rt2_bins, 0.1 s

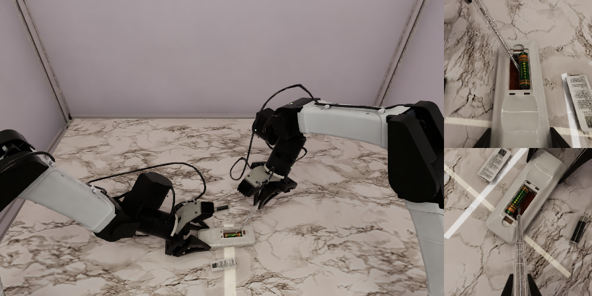R 285 -91 69, -31 37 -88, 76 65 1, 13. L 226 42 14, 7 -82 -57, -100 -9 0, 51. Camera -167 13 628, 76 -2 -64, -1 -100 1

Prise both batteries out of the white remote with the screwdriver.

0 128 128 127 134 133 128 255 128 128 128 128 128 128 227
